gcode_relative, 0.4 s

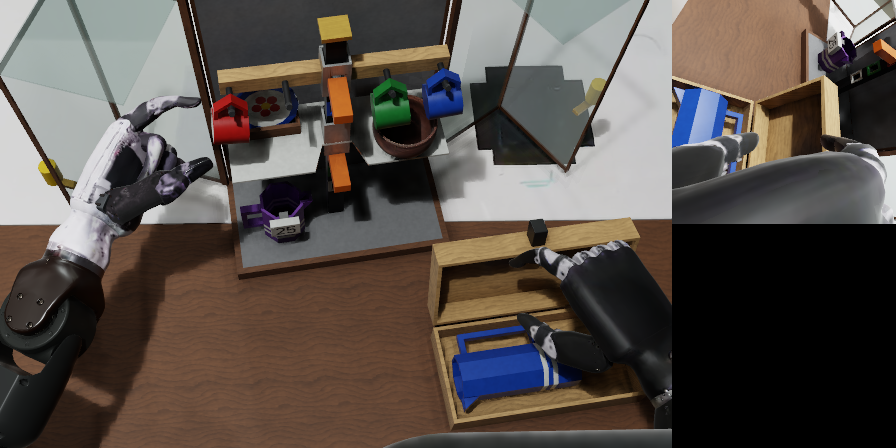R 404 -121 129, 26 75 -61, 80 18 57, 48, tips -26 85 165, -28 153 171, -36 102 114, -47 103 106, -63 105 95. L 517 186 228, 17 -92 36, 97 22 11, 54, tips 15 98 155, 12 171 153, 27 113 100, 43 111 100, 65 111 101. Camera 97 54 858, 46 0 -89, 1 -100 0

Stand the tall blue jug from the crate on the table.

T1 G91 G1 X-26.9 Y-7.1 Z-26.0 A-14.9 B-3.3 C-5.3 S53.9
T2 G91 G1 X0.0 Y0.0 Z0.0 A0.0 B0.0 C0.0 S58.0
